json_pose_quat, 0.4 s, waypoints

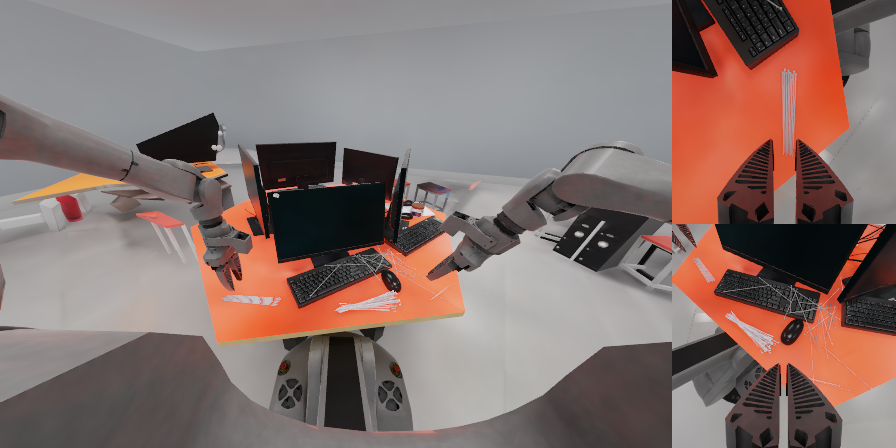R 188 -275 159, 27 30 -91, 74 -67 0, 10. L 219 377 76, 0 0 -100, -100 6 0, 39. Base. Camera -241 25 587, 86 0 -50, 1 -100 1
{"right": {"position": [0.188, -0.275, 0.159], "rotation": [0.086, -0.893, -0.398, -0.191], "gripper": 0.010}, "left": {"position": [0.219, 0.377, 0.076], "rotation": [0.000, -0.684, 0.730, -0.002], "gripper": 0.039}, "base": [0.000, 0.000, 0.000]}

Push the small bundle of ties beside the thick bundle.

{"right": {"gripper": 0.011}, "left": {"position": [0.204, 0.331, 0.025], "rotation": [-0.002, -0.682, 0.732, -0.001], "gripper": 0.041}}
